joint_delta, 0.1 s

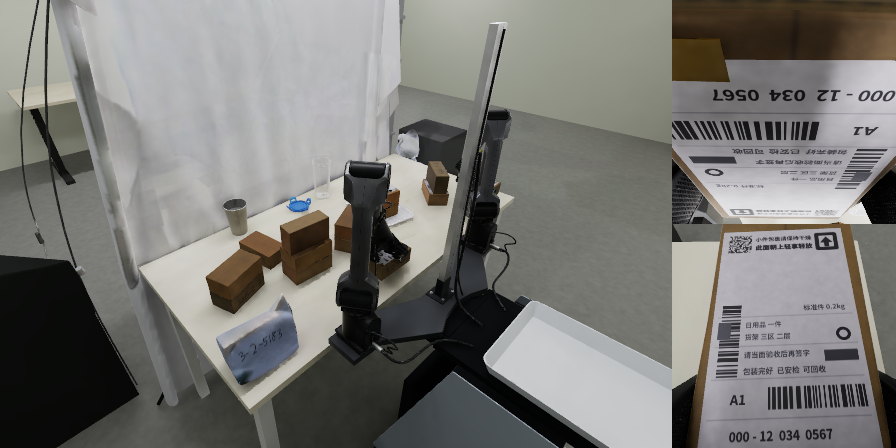R joints -44 99 -27 71 -33 -31, 148 -594 70, 1 -71 -70, -100 -1 0, 83. L joints -55 101 -40 -68 18 -81, 144 -15 67, 0 -50 -87, 100 -1 0, 84. Camera -414 759 815, 60 -57 -56, -69 -73 0

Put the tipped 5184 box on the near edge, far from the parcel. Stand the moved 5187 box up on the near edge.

R492557503416483595486 L502533510364487644486
